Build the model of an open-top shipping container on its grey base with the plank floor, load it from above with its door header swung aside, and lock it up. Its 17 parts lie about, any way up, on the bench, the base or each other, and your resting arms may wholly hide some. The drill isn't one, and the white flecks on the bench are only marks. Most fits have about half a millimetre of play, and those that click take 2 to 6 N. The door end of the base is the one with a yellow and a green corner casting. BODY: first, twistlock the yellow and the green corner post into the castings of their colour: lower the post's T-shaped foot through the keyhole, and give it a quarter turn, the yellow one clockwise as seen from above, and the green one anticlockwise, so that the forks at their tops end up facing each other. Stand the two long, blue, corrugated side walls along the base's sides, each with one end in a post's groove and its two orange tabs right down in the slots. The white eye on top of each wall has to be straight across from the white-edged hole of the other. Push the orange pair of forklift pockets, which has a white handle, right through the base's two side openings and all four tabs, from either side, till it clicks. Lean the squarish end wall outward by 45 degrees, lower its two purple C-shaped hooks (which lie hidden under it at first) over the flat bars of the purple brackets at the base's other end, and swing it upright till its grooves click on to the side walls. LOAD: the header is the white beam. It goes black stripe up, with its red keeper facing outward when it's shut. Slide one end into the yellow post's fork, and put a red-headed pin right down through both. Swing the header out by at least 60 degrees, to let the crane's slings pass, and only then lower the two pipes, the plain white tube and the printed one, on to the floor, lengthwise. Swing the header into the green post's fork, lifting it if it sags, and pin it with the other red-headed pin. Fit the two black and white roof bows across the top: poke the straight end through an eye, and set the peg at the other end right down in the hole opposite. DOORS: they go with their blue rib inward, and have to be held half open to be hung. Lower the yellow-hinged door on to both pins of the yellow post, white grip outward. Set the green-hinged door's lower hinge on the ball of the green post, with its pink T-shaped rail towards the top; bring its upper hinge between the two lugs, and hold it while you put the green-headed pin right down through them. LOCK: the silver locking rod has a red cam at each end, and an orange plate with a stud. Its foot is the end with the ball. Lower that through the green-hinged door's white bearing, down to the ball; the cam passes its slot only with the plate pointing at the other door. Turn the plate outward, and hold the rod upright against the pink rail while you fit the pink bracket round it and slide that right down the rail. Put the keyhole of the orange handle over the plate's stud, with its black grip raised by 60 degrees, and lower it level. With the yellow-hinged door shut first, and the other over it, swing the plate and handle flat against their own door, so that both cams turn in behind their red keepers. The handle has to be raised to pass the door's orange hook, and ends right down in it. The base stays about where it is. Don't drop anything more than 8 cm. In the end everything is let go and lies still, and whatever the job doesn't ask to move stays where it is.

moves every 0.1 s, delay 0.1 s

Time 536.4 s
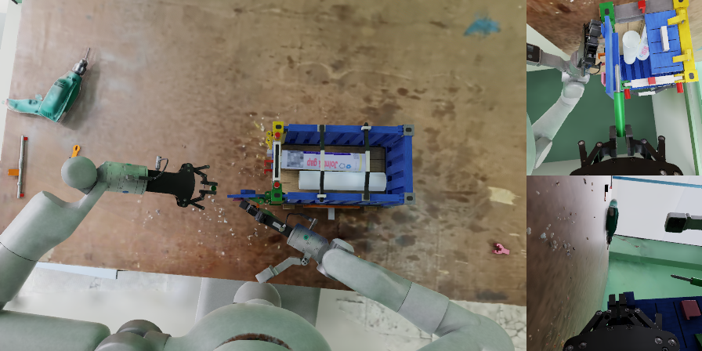C583 R489766264415514551480402494004e613733192 L479724269589545492513492599011e376690208

R499512510497507499497 L500504497505505503490
R499509508499506499497 L501503497503504502490
R499508506499505499497 L501503498503503502490
R498506505499503499497 L500502498503503502490
R498505504499502499497 L500502498502503501490
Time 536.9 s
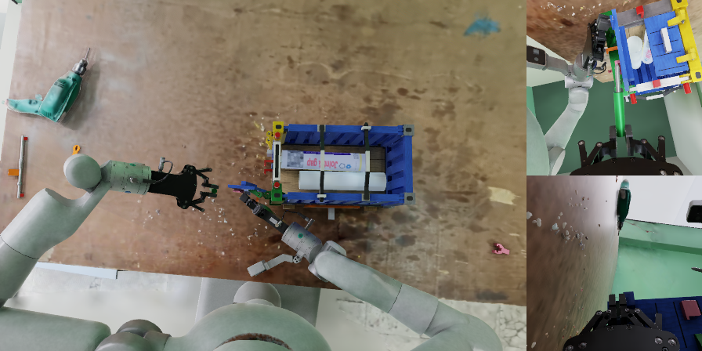C583 R489770268421518559477403499004e610737192 L479725268587548490519486597011e377690210

R499503502 L500504497504505502490
L500506496506506504490
L500506496506507505490
L501504496505506503490
L500502498502503501490
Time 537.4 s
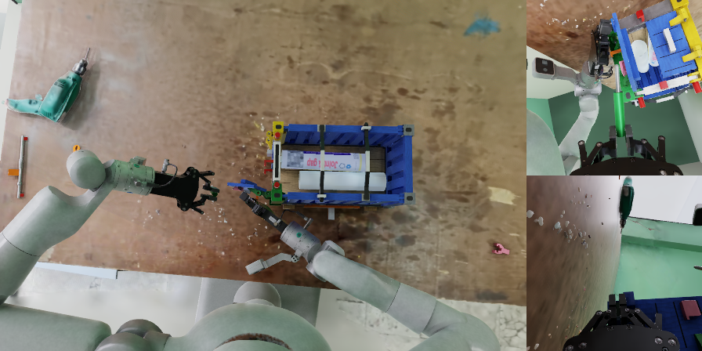C583 R489771269422519559477403500004e609738192 L479727266583554486529479593011e377689211

hold
hold
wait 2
R499502500
R499504499500500501497
R499503499
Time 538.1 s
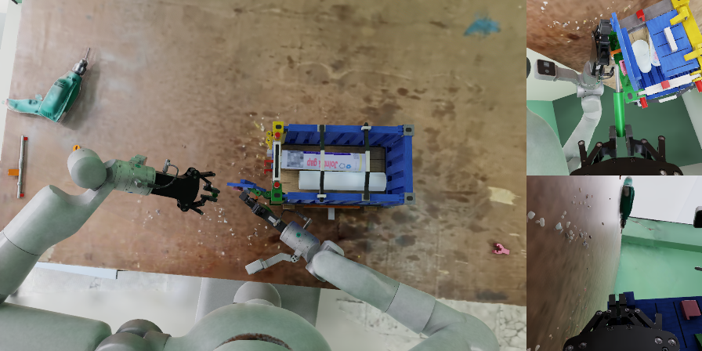C583 R488772269422518560477403500004e609738192 L479727266583554485530479593011e377689212

R499502499
R500501499
R500502499
R501504499
R501504500
